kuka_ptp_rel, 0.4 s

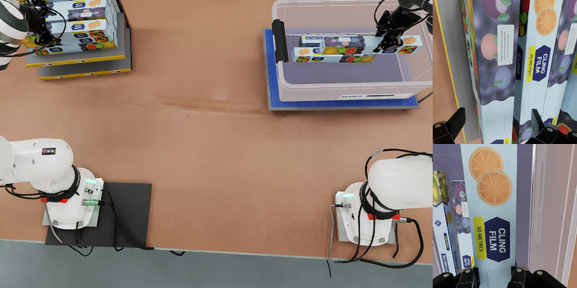R joints -3 -5 -1 -127 14 118 75, 499 -515 266, -5 20 -98, -100 -8 3, 37. L joints 9 -13 1 -147 -42 156 -49, 525 606 248, 48 -19 -86, 88 15 46, 86. Camera -196 -1 1142, 33 1 -94, 5 -100 0

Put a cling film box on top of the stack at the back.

R: PTP_REL {A1 -0.02, A2 -0.48, A3 -0.02, A4 1.14, A5 -0.38, A6 -1.63, A7 0.42}
R: GRIP(0.2)
L: PTP_REL {A1 0.04, A2 0.86, A3 -0.06, A4 0.96, A5 0.12, A6 -0.09, A7 -0.17}
L: GRIP(85.7)
